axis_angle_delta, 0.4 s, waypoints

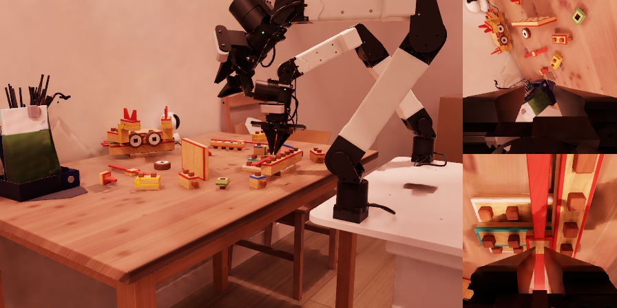R 357 -9 62, -3 33 -94, -100 -8 1, 10. L 311 317 271, 75 -11 -65, -54 44 -71, 41. Camera -296 1139 334, 56 -80 -21, -82 -58 0

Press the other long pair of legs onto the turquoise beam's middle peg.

right position: 3.3 -3.3 3.4; rotation: 0.16 -0.19 -0.97 10.2; gripper: 1.3
left position: 0.0 0.0 0.0; gripper: 4.0
